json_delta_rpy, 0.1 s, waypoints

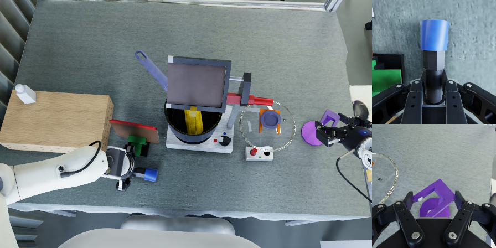R 479 -447 119, 70 26 -67, 35 -94 0, 74. L 325 141 22, 10 -6 -99, -99 13 -11, 26. Camera 122 -36 988, 36 1 -93, 4 -100 0

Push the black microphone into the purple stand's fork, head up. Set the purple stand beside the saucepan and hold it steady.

{"right": {"position": {"x": -10.1, "y": 4.5, "z": 15.0}, "rotation": {"roll": 0.2, "pitch": 0.0, "yaw": -0.1}, "grip": 0.38}, "left": {"position": {"x": -6.0, "y": -0.2, "z": 22.0}, "rotation": {"roll": -0.9, "pitch": 0.9, "yaw": 0.8}, "grip": 0.00}}
